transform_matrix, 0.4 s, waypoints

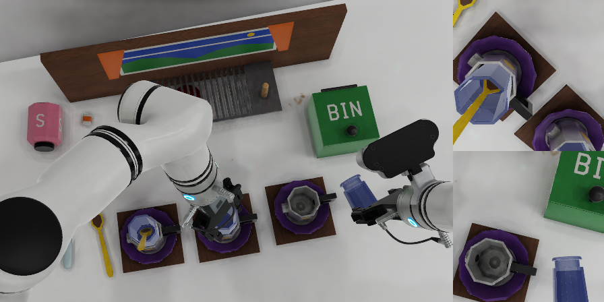R 306 -205 80, 23 7 -97, 29 -96 0, 57. L 322 29 80, -18 -18 -97, 71 -70 0, 43. Camera 174 51 929, 29 -5 -96, -16 -99 0
right matrix: 0.930 0.289 0.226 0.306 0.281 -0.957 0.070 -0.205 0.236 -0.001 -0.972 0.080; gripper: 0.057
left matrix: 0.677 0.713 -0.183 0.322 0.689 -0.701 -0.182 0.029 -0.258 -0.003 -0.966 0.080; gripper: 0.043

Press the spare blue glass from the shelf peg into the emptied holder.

right matrix: 0.930 0.290 0.224 0.306 0.282 -0.957 0.070 -0.206 0.235 -0.002 -0.972 0.080
left matrix: 0.679 0.711 -0.184 0.322 0.688 -0.704 -0.178 0.029 -0.256 -0.006 -0.967 0.073; gripper: 0.058
